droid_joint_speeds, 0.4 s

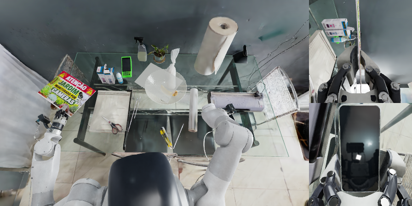R joints -147 72 85 -86 139 36 -22, 475 -500 27, 15 -60 -79, -96 -29 4, 81. L joints 126 -44 -128 -112 -56 9 -14, 449 496 249, 100 -9 -2, 2 -1 100, 2. Camera 77 -32 1069, 45 1 -90, 3 -100 0

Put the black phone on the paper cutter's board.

[0.25, 0.02, -0.04, -0.24, 0.00, 0.02, -0.02, 0.68, 0.00, 0.00, 0.00, 0.00, 0.00, 0.00, 0.00, 1.00]
